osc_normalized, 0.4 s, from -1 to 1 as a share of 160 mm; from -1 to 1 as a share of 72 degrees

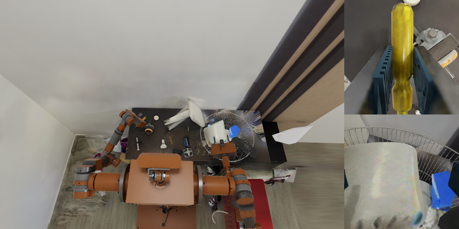R 384 -402 150, 93 -3 -37, 9 -96 28, 88. L 515 212 139, 30 -24 -92, -62 -78 0, 15. Camera -107 -49 1444, 46 1 -89, 3 -100 0

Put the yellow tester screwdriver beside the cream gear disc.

[0.000, 0.000, 0.000, 0.000, 0.000, 0.000, -1.00, 0.550, 0.236, -0.182, -0.002, -0.006, 0.320, 1.00]
